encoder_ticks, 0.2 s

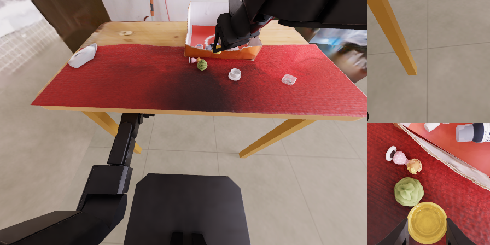R joints -98 34 96 -110 -101 -46 48, 610 -75 89, 49 29 -82, 49 -87 -2, 29. L joints 7 -8 -1 87 0 -1 -33, 618 257 -210, 87 6 -50, -2 -99 -15, 99. Torso joints 200. Base. Camera 219 23 286, 50 2 -86, 4 -100 0
935,2435,3145,799,898,1528,2599,29,2124,1956,2037,3035,2045,2037,1669,99,200,0,0,2048

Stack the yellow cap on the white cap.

935,2480,3153,769,905,1546,2596,18,2124,1956,2037,3035,2045,2037,1669,99,200,0,0,2048
